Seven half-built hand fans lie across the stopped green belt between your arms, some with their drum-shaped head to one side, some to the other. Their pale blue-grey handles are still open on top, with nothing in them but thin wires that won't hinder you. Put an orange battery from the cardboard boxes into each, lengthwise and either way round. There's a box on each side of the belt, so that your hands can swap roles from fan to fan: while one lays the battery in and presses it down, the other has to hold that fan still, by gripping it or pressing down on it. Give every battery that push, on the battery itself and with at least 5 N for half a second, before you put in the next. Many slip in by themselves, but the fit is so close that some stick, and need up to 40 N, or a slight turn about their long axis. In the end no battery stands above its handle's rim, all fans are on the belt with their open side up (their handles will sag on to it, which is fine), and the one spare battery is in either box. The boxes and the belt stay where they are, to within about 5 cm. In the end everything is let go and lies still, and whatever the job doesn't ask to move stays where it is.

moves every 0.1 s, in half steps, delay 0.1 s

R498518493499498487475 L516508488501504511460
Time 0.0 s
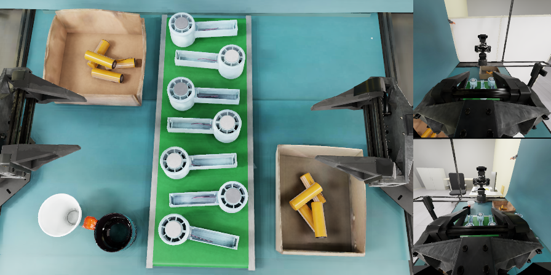C574 R537626286400502502502498600060 L452623289600500498498499400059

R497534487500496477475 L531516478500508521460
R500554477500492463485 L553526459501514534460
R501562465502486455500 L565530446503518540467
R509566461502484449500 L568538436507520543479
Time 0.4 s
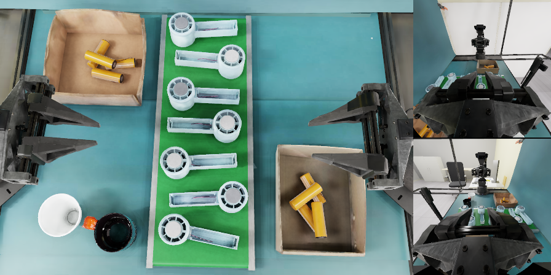C574 R538637283403526498497499600041 L461631283597522491491498400003

R517564461504484447500 L564540433507520543500
R527560464504484447500 L558544425508520544500
R532558465506484450500 L555544422509522542500
R542552468506484448500 L548548416511522543500
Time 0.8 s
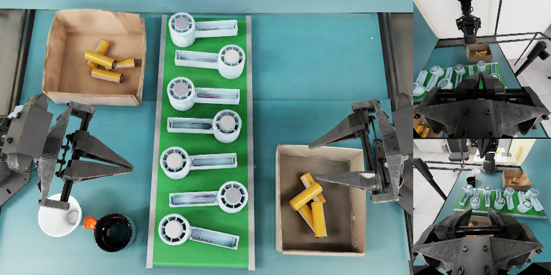C574 R543650277418556491489500599041 L471642271584550481479498402000

R550550468508484448500 L543550414511522543500
R559544473509484446500 L534562416513520541500
R565540475511484447500 L528572423514518539500
R570538480511484447500 L520572452511512526500
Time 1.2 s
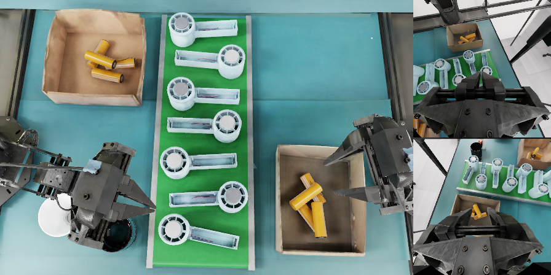C574 R553658274438578488482501598041 L476656259566571478470498405000

R573536483512482449500 L514568479506504514500
R553546490508486465500 L509532496
R532554490506490479500 L507504498
R514540494503494490500 L502488499
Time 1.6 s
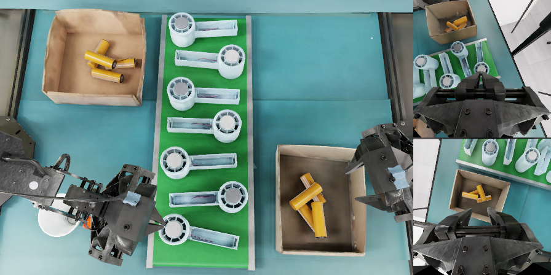C574 R563666272459591489476501597041 L477665256560577479468499405000

R505522495501494496500 L501486498
R503508497 L502484499
R501502498 L500486500
L502484501
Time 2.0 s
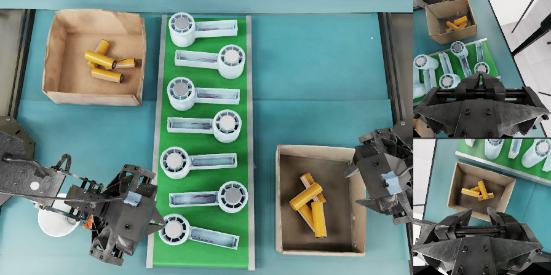C574 R564669271461591488474501597041 L477666256560577479469499405000

L501484498
L502484499
L501484498
L501486498
L501484498
L502484501
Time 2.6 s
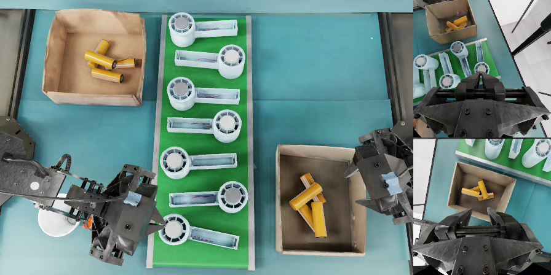C574 R564669271461591488473501596041 L477666256560577479469499405000

L500486500
L500486500
L502484499500502494500
L502484499
L500486500
L500486500
L500486500
L500484500
L500484500
L500484500
L500484500
L500484500
L500486500
L501486498
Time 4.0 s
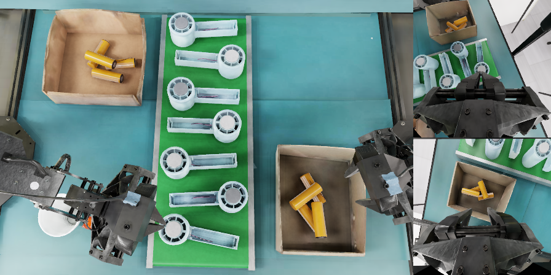C574 R564669271461591488473501596041 L477665256561576479468499405000

L501490498
L500492500
L500492500
R492498500500486500500 L502490501
R485498502500472500500 L500492500
R474494505498456501500 L500492500
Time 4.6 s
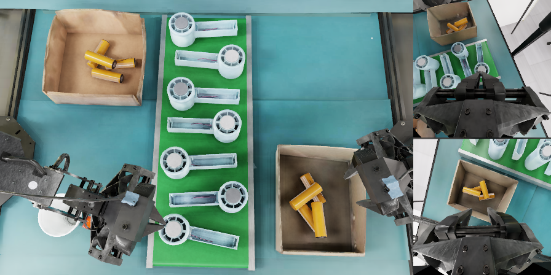C574 R563670271464592484459500591041 L477665256561576479468499405000

R465486505495446505500 L500494500
R462482502493442504500 L500492500
R461482499491440504500 L501490498
R458480501493438504500 L500492500
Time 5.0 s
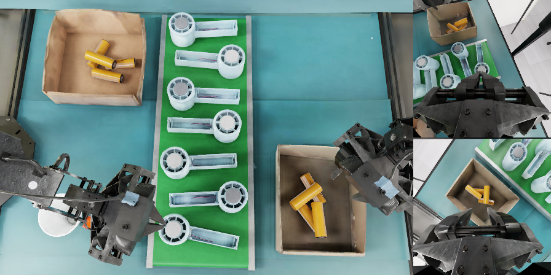C574 R559669272471591471430501571041 L477665256561576479468499405000

R457476505493438504500 L501490498
R459482505495436505500 L501492498
R463488506495436505500 L501490498
R475502501495434503500 L502490501
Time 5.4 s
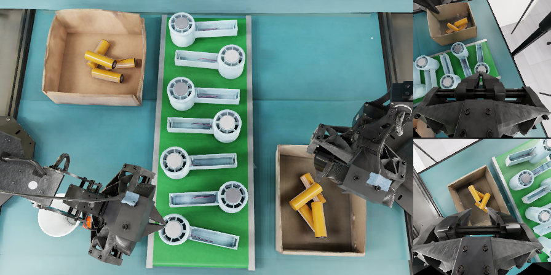C574 R553669273485590459407500536041 L477665256561576479468499405000

R487512501494436500500 L502490501
R500518494492448498500 L501492498
R509520490492460498500 L501490498
R506508493494478498500 L501492498
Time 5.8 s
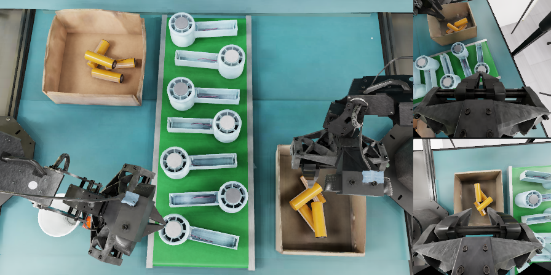C574 R552673273501589453400502502041 L477665256561576479468500405000

R502498494496490501500 L502490501
R499490496 L502492501
R497488495 L501490498
R497488495 L501490498
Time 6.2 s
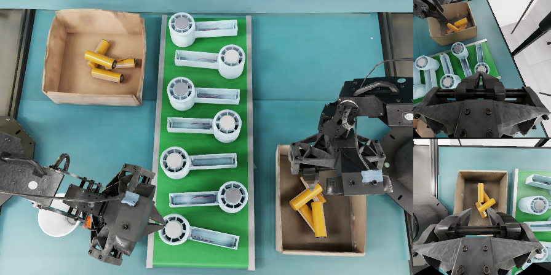C574 R553674273504588453400503498041 L477665256561576479468500405000

R497488495 L501490498
R497488495 L502492501
R499490498 L502492501
R499492498 L501494498
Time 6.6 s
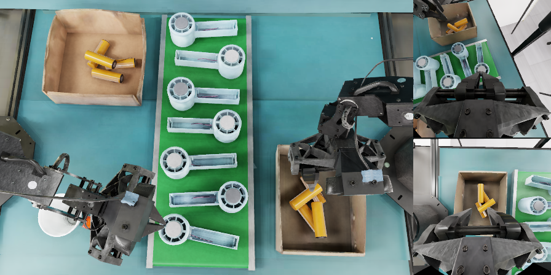C574 R553674272504588452400503498041 L477665256561576479468500405000

R498494499 L501494498
R498494499 L501494498
R498496499 L502494501
R498494499 L502494501
R498496499 L500494500
R498496499 L501494498
R498496499 L500494500
R498496499 L502494501
R498496499 L502494501
R498496499 L501494498
L500496500
L500496500
L500496500
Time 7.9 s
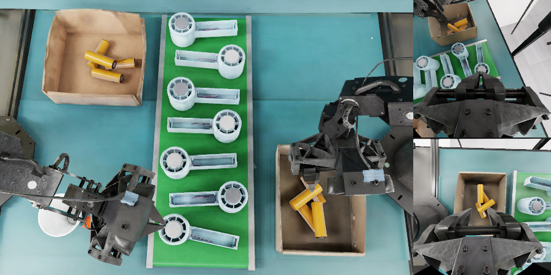C574 R553673272503588452400502498041 L477665256561576479468500405000

L501494498
L501494498
L500494500
R502504480504500501500 L500494500
R503510459506498500500 L500496500
R504526433508498500500 L502496501
R512542418509500496500
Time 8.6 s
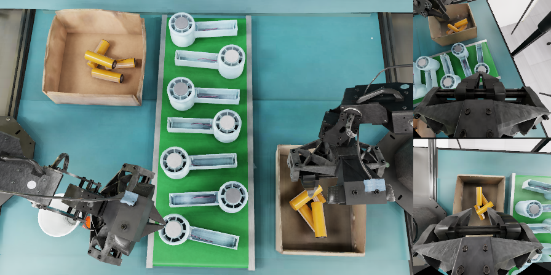C574 R552674267502589454400501497041 L477664256562576479468500405000

R510556441507502498500 L501496498
R512568466
R509564490
R509556498
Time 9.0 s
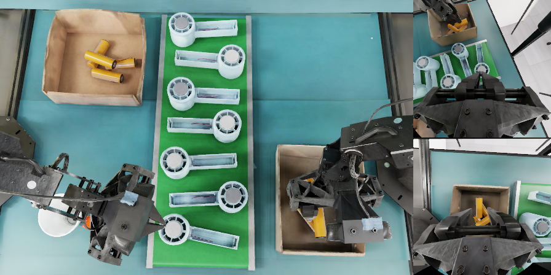C574 R552682259501590457400500498041 L477664256562576479468500405000

R511544499 L500496500
R511538499 L500496500
R510526501 L500496500
R512518501
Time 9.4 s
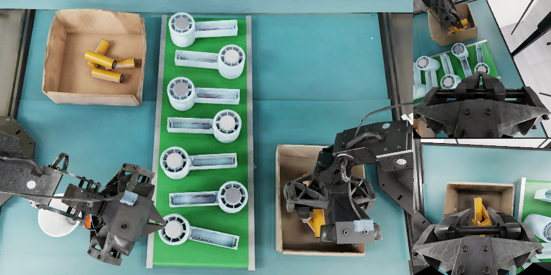C574 R552687259501590457400500498041 L477664256562576479468500405000

R512512501
R512512501
R512512501
R512510501
R512512501
R512510501
R512510501
R512510501
R512510501
R512510501
R510510501
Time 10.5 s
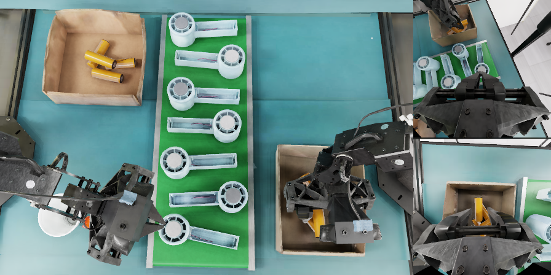C574 R552688259501590457400501498041 L477664256562575479468500405000

R508508500
R508508500
R508508500
R508508500
R508508500
R508508500
R506506500
R506506500
R504502501
hold
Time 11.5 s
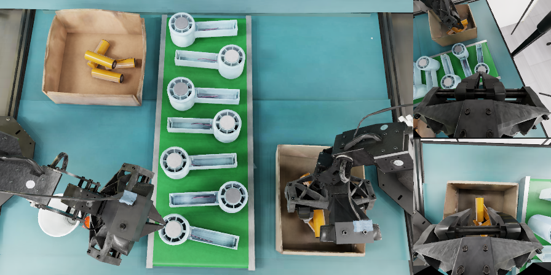C574 R553689259502590457400502498041 L477664256562576479468500405000

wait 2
R502502501502500499460
R502502501502500499460
R502502501500500500473
R500500500500500500480
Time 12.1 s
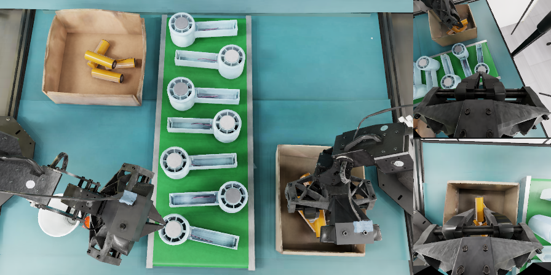C574 R553689259503591458400502498021 L477664256562576479468500405000

R500502500500500500480
R500502500500500500480
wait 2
R502472501
R500442500
R494410498500518500490
R482390499501534504490
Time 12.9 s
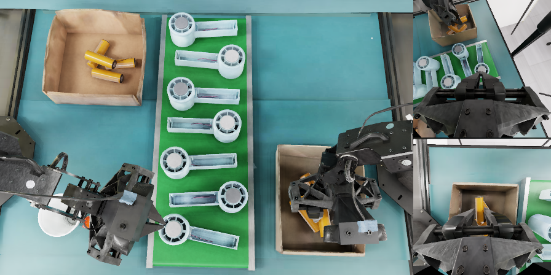C574 R554682259503591458400505501021 L477664256562576479468500405000

R470398496503552505490
R458412493505564505483
R443432488505570505500
R433444486504570507500
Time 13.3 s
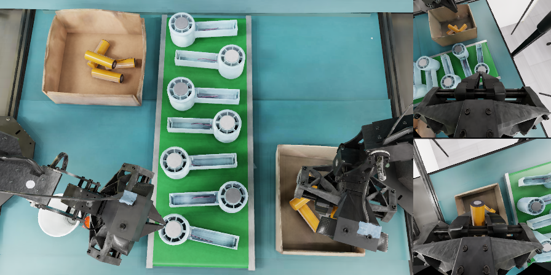C574 R549669258490592462408506539004 L477664256562576479468500405000

R421456484504572507500 L505508497
R415466485504572507495 L509518496
R411474483505572505495 L512530493
R411478483505570505495 L517542492
